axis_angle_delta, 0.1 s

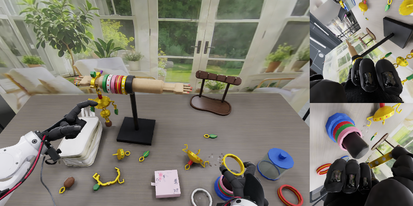R 341 -273 133, 85 30 -44, -23 95 21, 69, tips -44 -107 210, -29 -194 207, -10 -117 108, 4 -115 106, 15 -113 96. L 436 199 258, -11 -99 4, 99 -11 -8, 93, tips -66 102 194, -46 217 193, -8 129 111, 4 125 97, 20 119 86. Camera 87 -21 690, 73 2 -68, 2 -100 -1

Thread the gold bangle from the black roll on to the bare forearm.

right position: 2.6 1.0 2.5; rotation: 0.88 -0.44 0.16 9.1; gripper: 6.2; thumb: -0.1 0.0 0.0; index: 0.0 0.0 0.0; middle: 0.0 0.0 0.0
left rotation: 0.71 0.70 -0.06 0.1
